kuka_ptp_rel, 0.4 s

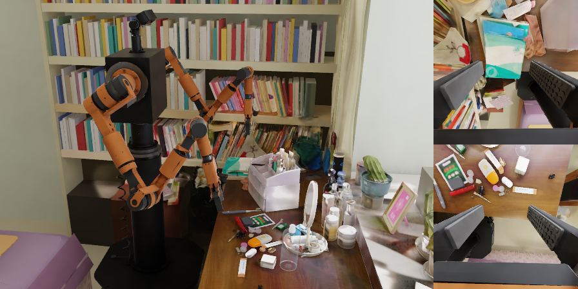R joints 124 -69 -90 -114 26 132 8, 390 -366 207, 25 0 -97, 6 -100 1, 72. L joints -120 -88 104 -111 -13 138 -21, 461 393 244, 2 0 -100, -1 -100 0, 73. Camera 525 -1773 964, -10 93 -34, 99 11 0

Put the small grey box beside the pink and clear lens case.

R: PTP_REL {A1 2.79, A2 -8.98, A3 -12.49, A4 10.75, A5 -4.79, A6 -8.10, A7 -1.23}
